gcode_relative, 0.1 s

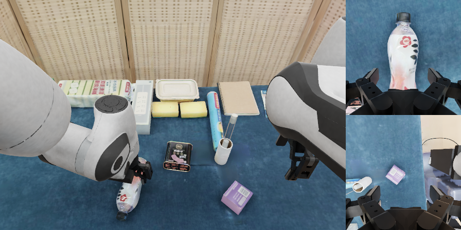R 323 -241 308, -3 1 -100, -100 -1 3, 85. L 360 148 90, 1 0 -100, 11 99 0, 85. Camera -9 -3 799, 67 4 -74, 8 -100 2

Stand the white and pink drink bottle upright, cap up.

T2 G91 G1 X-0.2 Y-0.1 Z-5.9
